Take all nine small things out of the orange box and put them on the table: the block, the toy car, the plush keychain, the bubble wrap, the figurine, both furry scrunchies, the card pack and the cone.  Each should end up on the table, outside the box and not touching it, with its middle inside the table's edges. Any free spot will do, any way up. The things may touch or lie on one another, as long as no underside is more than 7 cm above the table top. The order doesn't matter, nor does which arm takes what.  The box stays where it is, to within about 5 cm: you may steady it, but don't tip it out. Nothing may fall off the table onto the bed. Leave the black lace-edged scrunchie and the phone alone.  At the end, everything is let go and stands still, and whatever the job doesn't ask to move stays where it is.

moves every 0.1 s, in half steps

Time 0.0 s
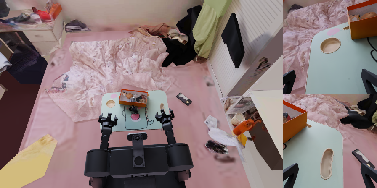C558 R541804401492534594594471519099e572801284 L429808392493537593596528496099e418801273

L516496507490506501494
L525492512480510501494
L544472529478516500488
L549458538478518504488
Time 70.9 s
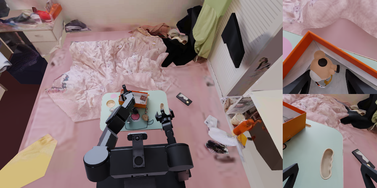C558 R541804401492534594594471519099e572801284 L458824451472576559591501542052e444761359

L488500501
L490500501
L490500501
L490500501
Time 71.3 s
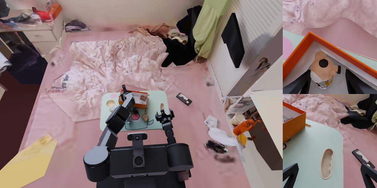C558 R541804401492534594594471519099e572801284 L457824451472576558591501542052e444761359

L494498502
L496498502
L498498502
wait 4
L500498500500502500494
L498500500500500500494
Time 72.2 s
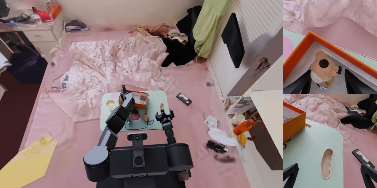C558 R541804401492534594594471519099e572801284 L457824451472577558590501543047e444761359

L502496502502502500488
L502496502500502500488
L500498502500500500488
L498498502500500502488
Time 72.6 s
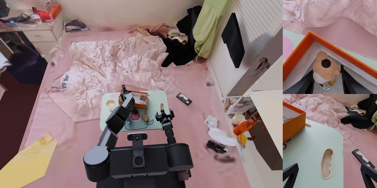C558 R541804401492534594594471519099e572801284 L457824450472577558590501543040e444761359

L500498500500500500494
L500500500500500500494
L502482498500500500494
L500466494500500500504
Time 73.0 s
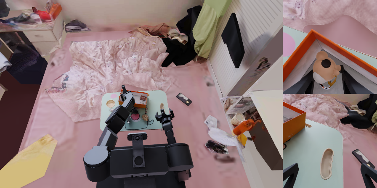C558 R541804401492534594594471519099e572801284 L456823450471578555590502544040e443761359

L507434492506504502500
L513418485504504500500
L519404485506512498500
L517392487508518499500
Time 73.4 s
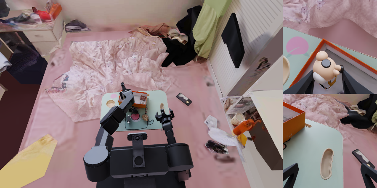C558 R541804401492534594594471519099e572801284 L456810445472579555591502542040e433761358

L495412492508530501500
L476434498508540501500
L458456501506540500500
L456474499504540500500
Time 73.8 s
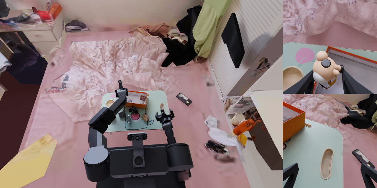C558 R541804401492534594594471519099e572801284 L452801444485578561598502521040e417759355

L460488499502540500500
L458496499502540498500
L452500499502538498500
L444502500502534500500
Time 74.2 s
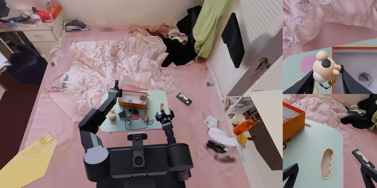C558 R541804401492534594594471519099e572801284 L444800444508577563599501486040e401756349

L442516500502534500500e450490472
L444526502500534500500e461488479
L442550502498524500500
L444572500496516502500
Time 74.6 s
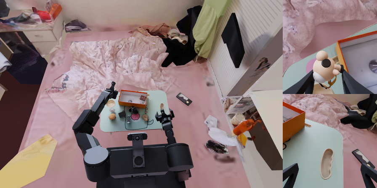C558 R541804401492534594594471519099e572801284 L438803444524575561593501463040e394754345

L460566499496512502500
L476562498
L490556499
L504552498
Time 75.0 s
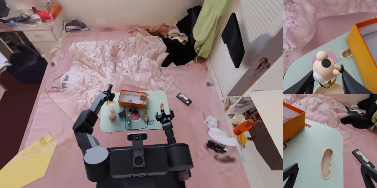C558 R541804401492534594594471519099e572801284 L430814445526576560591502459040e394754346

L516548497
L516544495
L511540493
L509534493
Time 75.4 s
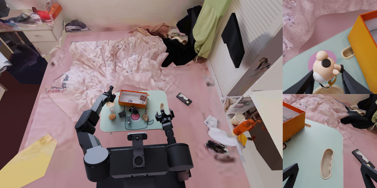C558 R541804401492534594594471519099e572801284 L431820445526576560591501459040e397755347

L511530493
L514530495
L514530495
L514530495
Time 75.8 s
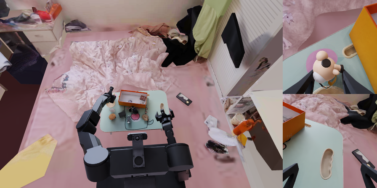C558 R541804401492534594594471519099e572801284 L431823445526576560591501459040e399756348

L513524493
L513518493
L512512495
L514512495
